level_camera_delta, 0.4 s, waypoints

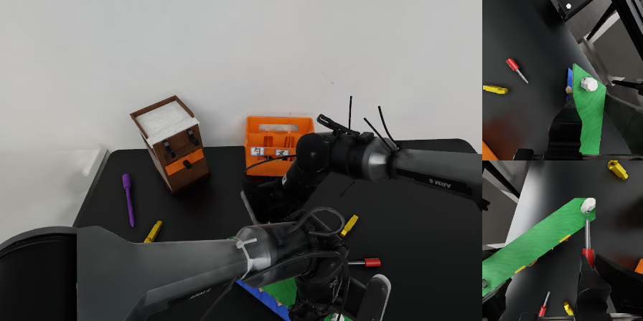R 38 496 243, -32 94 -11, -33 -1 94, 16. L 114 510 92, 18 97 -14, -60 0 -80, 51. Camera 628, -3 76 65, 100 4 0

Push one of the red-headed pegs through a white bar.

R497503500500501500494 L500500500500500500494
